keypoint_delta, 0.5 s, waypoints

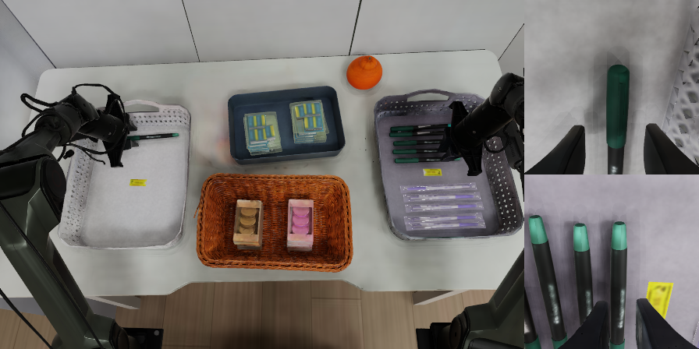R 362 820 397, -17 99 -1, 4 0 -100, 15. L -360 834 468, 14 94 30, -6 -29 95, 32. Camera 864, -5 92 40, 100 6 0

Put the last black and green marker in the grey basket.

R505439500500500509499501500 L504509502498496507498500499
